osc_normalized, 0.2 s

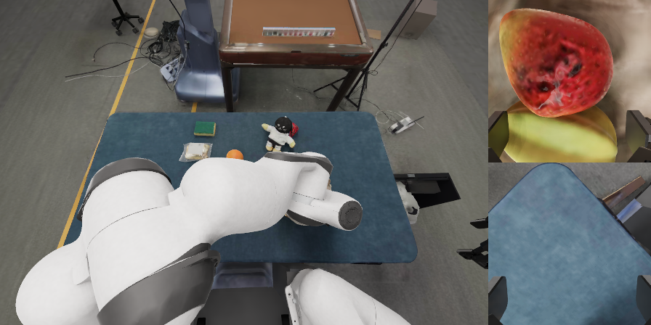R 164 -564 323, 0 0 -100, -73 68 1, 85. L 339 -225 84, 40 9 -91, -76 59 -27, 77. Camera 133 -16 848, 41 2 -91, 1 -100 -1

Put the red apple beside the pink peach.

[0.000, 0.000, 0.000, 0.000, 0.000, 0.000, -1.00, 0.005, -0.018, -0.035, -0.066, 0.017, 0.192, -0.82]
